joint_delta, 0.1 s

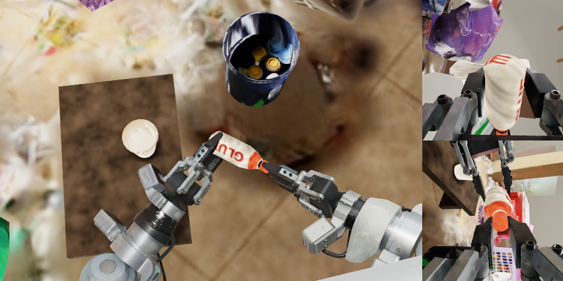R joints -74 20 -27 124 -50 -16 19, 300 -72 309, 69 66 -30, 27 15 95, 17. L joints 75 -59 4 -87 -113 27 36, 370 -11 280, 61 -77 15, 14 30 94, 35. Camera 108 66 1175, 29 -7 -96, -22 -97 0

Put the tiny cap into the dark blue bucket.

R497497500501501498506485 L500500500500500500500465
